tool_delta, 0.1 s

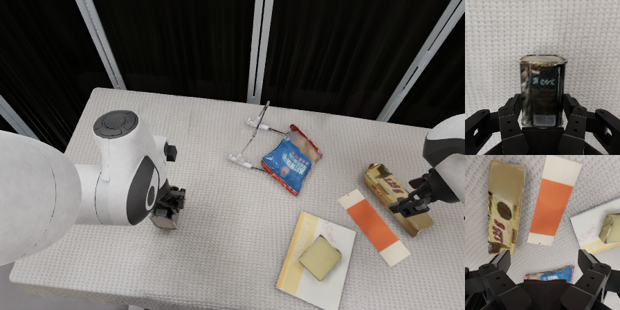R 388 679 318, -28 94 21, -73 -6 -68, 85. L -167 731 312, 4 100 0, 99 -4 -11, 53. Camera 831, 0 85 53, 100 0 0

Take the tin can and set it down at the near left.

R537466510505509510501 L491490515504500500487
